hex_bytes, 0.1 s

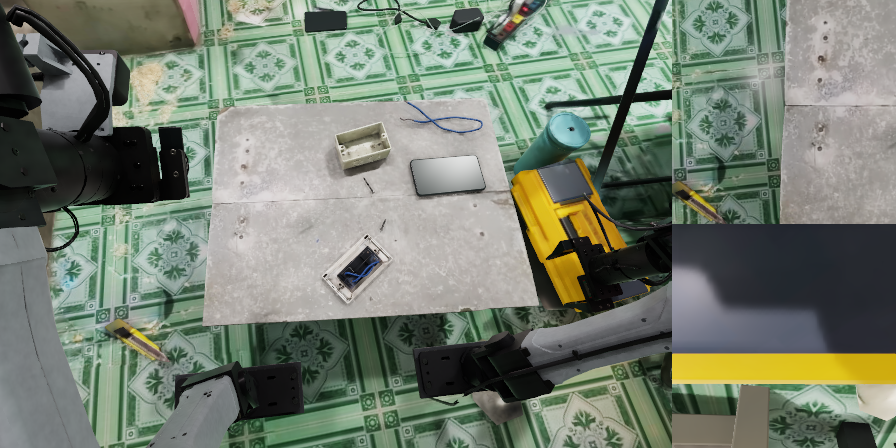R 513 748 113, -22 97 -6, 20 -2 -98, 98. L -204 370 178, -5 89 46, 100 1 8, 98. Camera 668, 4 95 29, 100 -4 0

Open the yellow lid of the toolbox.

85B84A7EE7EE8027A7000800800800800800800000
